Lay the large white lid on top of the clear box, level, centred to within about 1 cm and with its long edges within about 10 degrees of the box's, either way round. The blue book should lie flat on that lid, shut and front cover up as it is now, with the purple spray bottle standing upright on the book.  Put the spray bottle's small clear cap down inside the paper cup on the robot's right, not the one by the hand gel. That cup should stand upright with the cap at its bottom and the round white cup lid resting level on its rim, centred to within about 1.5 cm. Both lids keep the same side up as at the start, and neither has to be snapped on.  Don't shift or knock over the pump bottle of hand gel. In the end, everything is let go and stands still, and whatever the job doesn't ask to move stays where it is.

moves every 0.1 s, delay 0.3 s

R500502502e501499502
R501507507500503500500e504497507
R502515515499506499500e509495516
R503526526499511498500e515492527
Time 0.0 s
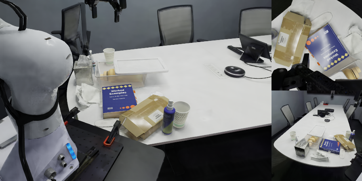C535 R468544426493600497409495541088e426459317

R503538536499515497500e520490539
R503550543498518496500e525489551
R502560547498520495500e527490561
R500570549497522495500e528493570
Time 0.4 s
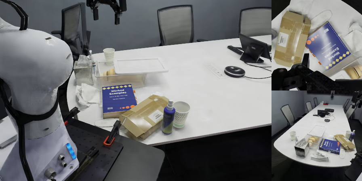C535 R468548430494600498412495547088e428458321

R497578549498524495500e527498577
R493584548498525495500e525504583
R489590545499526494500e522510587
R484593541499526494500e518517590
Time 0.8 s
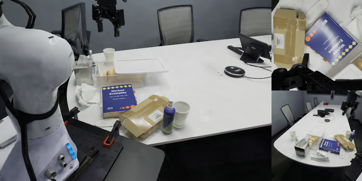C535 R467564442496600498423498563088e434455337

R479595537500525495500e513524590
R475595532501524496500e508531588
R473594525501524496500e502536585
R474590518501523497500e498540579
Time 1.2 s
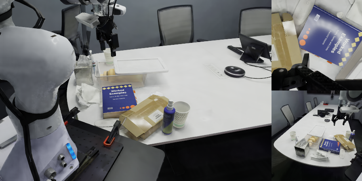C535 R462590454500600498441502581088e440457359

R475585512501521497500e494542571
R477577507502518498500e492542562
R480567503502516498500e491540552
R484556501502514498500e491535542
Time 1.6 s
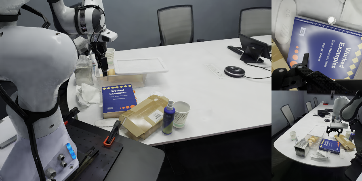C535 R452618458502600499462502592088e441466382

R489543501502511498500e492529532
R494528502502508498500e494520521
R499515504501504499500e496512512
R502505506
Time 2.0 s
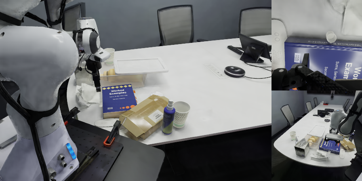C535 R444637457502600499477501597088e439476397

R503500506
R503499506
R502499504
R502500503
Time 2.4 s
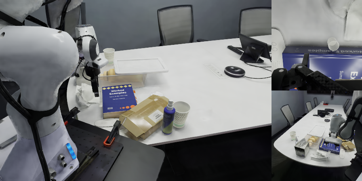C535 R443643457502600500481501598088e438481401

R501500502
hold
hold
hold
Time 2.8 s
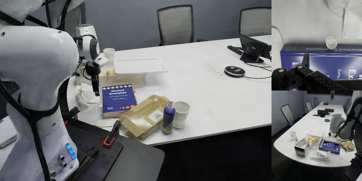C535 R444643458503600500481500598088e438481401

hold
hold
hold
hold
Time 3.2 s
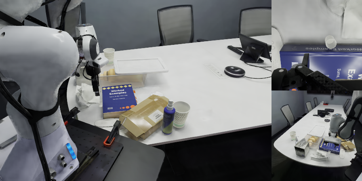C535 R443643458503600500481500598088e437481401

hold
R501514500500500500461
R501525500500500500461
R501533501500500500466
R501535502501500500476
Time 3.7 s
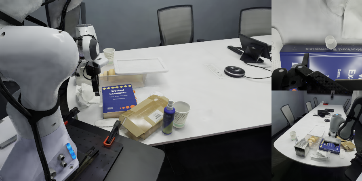C535 R443643458503600500482500598086e437481402

R501528503501500500486
R500523504
R500518504
R500514504
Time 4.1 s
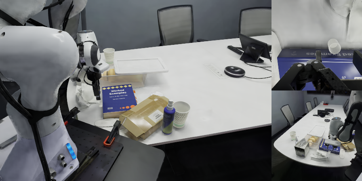C535 R444651457503600499482501598052e437486406

R500512503
R500511503
R499508502
R499507502
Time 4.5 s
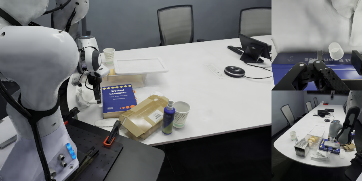C535 R444656457503600499482501598049e437491410

R499507502
R499506502
R499506502
R499504502
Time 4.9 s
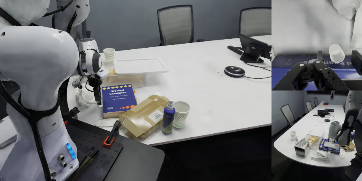C535 R444659458503600499482501598049e437494411

R499502501
hold
hold
hold
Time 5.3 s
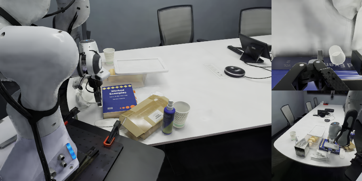C535 R444660458503600499482501598049e437495412

hold
hold
hold
R500500499500500500460
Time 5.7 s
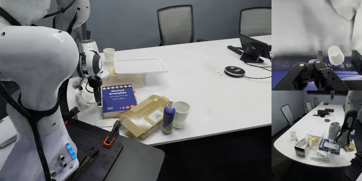C535 R444660458503600500482500598049e437495412

R500500499500500500460
R500500499500500500460
R500500499500500500464
R500499499500500500474
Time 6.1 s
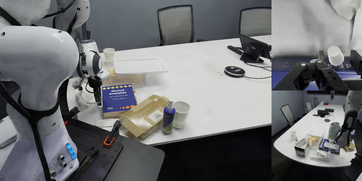C535 R444660458503600500482500598046e437495412

R500499499500500500477
R500499499500500500477
R500499499500500500477
hold
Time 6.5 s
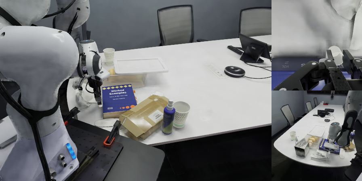C535 R444660458503600501482500598022e437494411

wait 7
R500477500
R500455500
R502434499
R505420495
R518418487498498500490
R531423480497495500490
R541441475497493500490
R548456473497492501490
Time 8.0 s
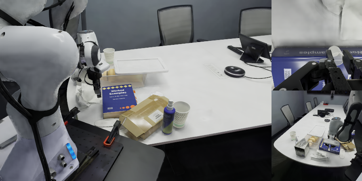C535 R444647460503600503483498598022e438485405

R548469474497492501490
R546476476497491501490
R543478479497491501490
R541478481498491501490
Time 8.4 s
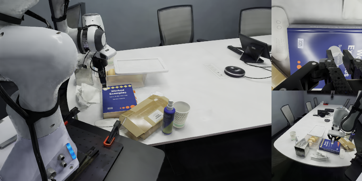C535 R456630456503600502480498598022e442472392

R541477482498491501490
R542476482498491501490
R542475482498491501490
R542475483498491501490
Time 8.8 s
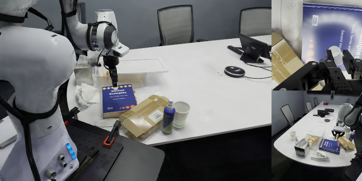C535 R469626451503600502475499597022e448469385

R542475483498491502490
R541476483498491502490
R542476484499492502490
R543476485499492502490
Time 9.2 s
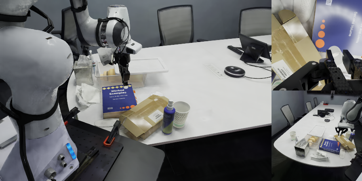C535 R483621446503600501469500595022e452466380

R543476487499492502490
R544476488498491502490
R545476488498491502490
R545476489498491502490
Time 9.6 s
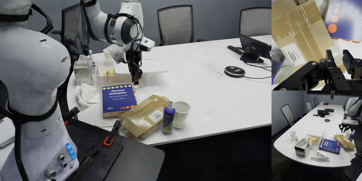C535 R495616440503600502464499593022e455464374

R547477488499492502490
R548477488499492501490
R548477487499492501490
R548477486498492502490
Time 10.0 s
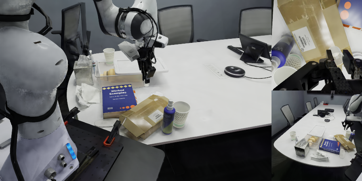C535 R508611436502600501459500591022e457463370

R548477486498492502490
R548477487499492502490
R549478487499491502490
R549480487499491502490
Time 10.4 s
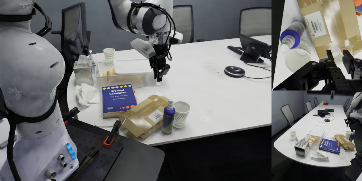C535 R521606432502600501454500589022e459463368

R549482487499491502490
R547498488499492502490
R544515490498493503490
R538526492498493503490
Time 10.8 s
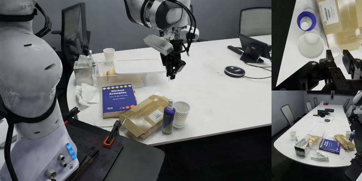C535 R532601428502600501449500586022e461463366

R528539497498495503490
R520544501499496502490
R516544504500496501490
R514538506500497500490
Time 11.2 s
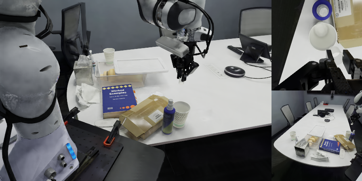C535 R543601424502600501445500584022e465465367

R513532506501497500490
R513525507
R512520507501497500490
R512517507501497500490
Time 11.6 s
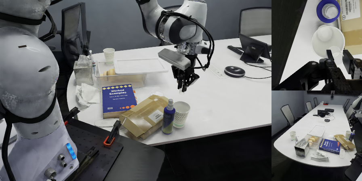C535 R545615422500600499444501583022e473471372

R512514507501497500490
R512513506502497500490
R511513506502497500490
R511512506502498500490
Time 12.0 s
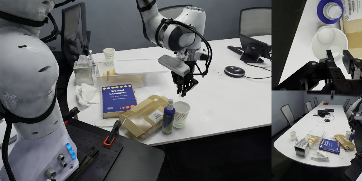C535 R545620422500600498444501583022e475474375

R511512506
R511509506
R510507506502497500490
R510504506502497500490
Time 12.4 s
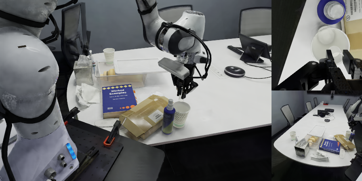C535 R546623422500600498444501583022e477476376

R510503506502497500490
R510502506
R510502505
R509503504
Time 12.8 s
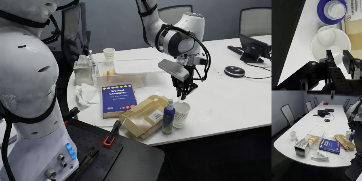C535 R546625422500600498444501583022e478477377

R506503503
R503503502
R500501502
hold
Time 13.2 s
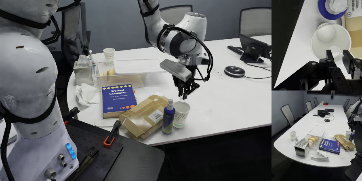C535 R548625423500600500442500582022e479478377

hold
R499498499
R499498499
R499498499
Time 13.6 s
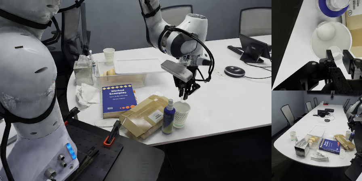C535 R548626424500600500442500581022e480479377

R499498499
R499498498
R499498499
R499498499
R499513498
R498528497
R498540496
R498539496
R499539498
R502534501
R504529503
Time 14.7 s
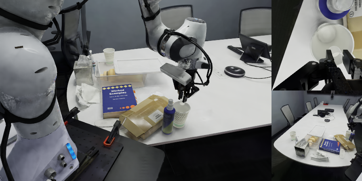C535 R548629424500600500442500582022e481480378

R505525504
R504522504
R504520504
R504518504
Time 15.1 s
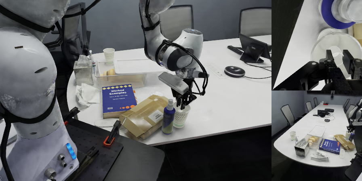C535 R547639422500600499442500582022e485486381

R503515504
R503515503
R503515503
R503514503
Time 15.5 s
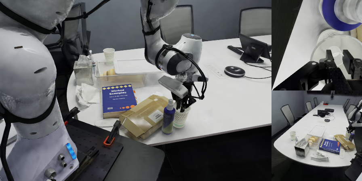C535 R547643422500600499442501582022e487489382

R503512503
R503510503
R503508503
R502507503
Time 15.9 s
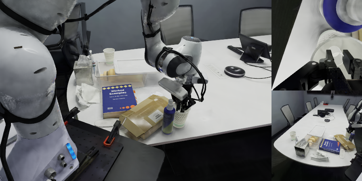C535 R547646422500600499442501582022e488491383

R502506502
R501505502
R501503501
hold
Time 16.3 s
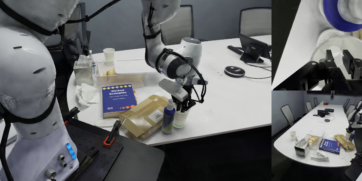C535 R548647423500600500442500582022e488492383

hold
hold
R499498500
R499498499
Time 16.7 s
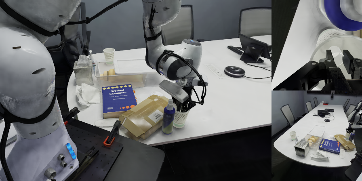C535 R548648423500600500442500581022e489493383

R499498499
R499498499
R499498499
R499498499
R499497499499500500514
R499496499499500500507
R499482499499500500507
R499468499
R497448503
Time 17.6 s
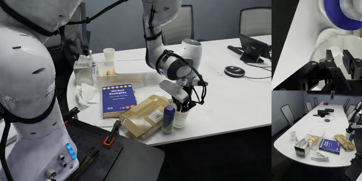C535 R548648423500600500442500581026e489493383

R492433504499498501500
R484439514498494502500
R478451522497490502500
R475467527497488501500
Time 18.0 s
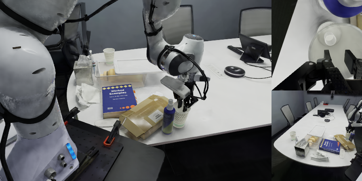C535 R550641426501600502442499581029e487489382

R475484532496486501500
R477496534496485501500
R481501536496485501500
R485503539496484500500
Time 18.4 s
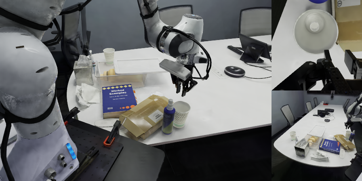C535 R547627435501600503435498576029e481481380

R489505541496484500500
R490508542496484500500
R491509543496484500500
R491509544496484500500
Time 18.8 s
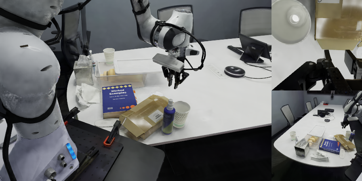C535 R539625447500600503425498566029e478482383

R492509544496484499500
R492510545496485499500
R492510545496485499500
R492511545496485499500
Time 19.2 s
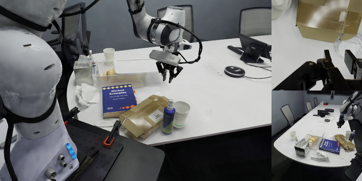C535 R535625459499600503417498556029e478485387

R493519542496485499500
R495527540496486499500
R496533536496487499500
R500539525496490499500
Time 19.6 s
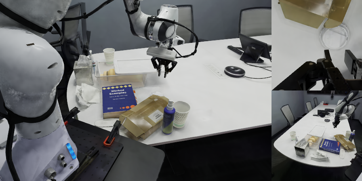C535 R530626474499600503409498541029e477491394

R503541515496493499500
R506538507496496498500
R507533504496497498500
R507527504497498498500
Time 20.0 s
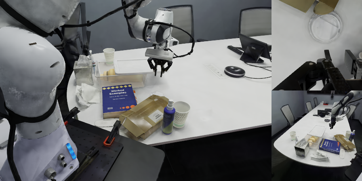C535 R526633484498600503405498531029e478499399

R506522504497498498500
R505518503498498497500
R505517502498498497500
R504516502498498497500
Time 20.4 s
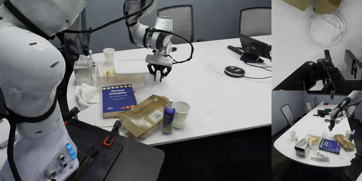C535 R527642485498600502404497529029e480506402

R505516502498498497500
R505517502498498497500
R505515502498498497500
R505512502498498497500
